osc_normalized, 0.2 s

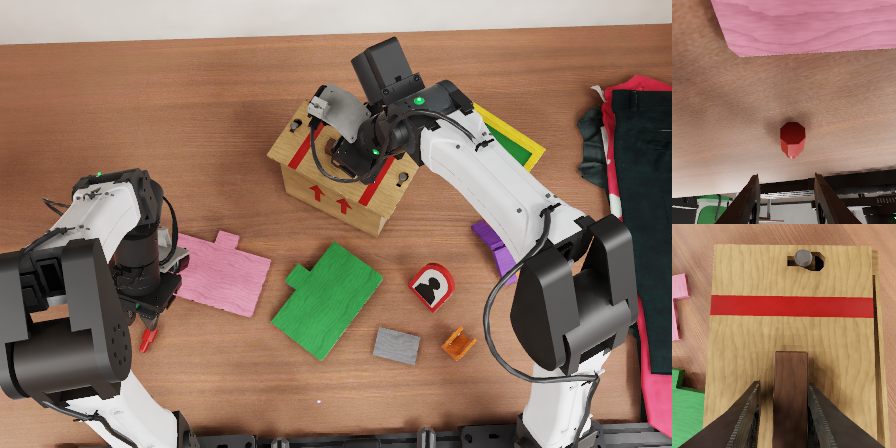R 418 8 151, 25 43 -87, 85 -52 -2, 26. L 202 317 48, -47 18 -86, -34 -94 -1, 31. Camera 24 31 896, 36 -1 -93, -4 -100 0

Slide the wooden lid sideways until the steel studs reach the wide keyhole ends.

[0.000, 0.000, 0.000, 0.000, 0.000, 0.000, 0.44, 0.013, 0.001, 0.063, 0.004, 0.004, 0.001, 0.30]
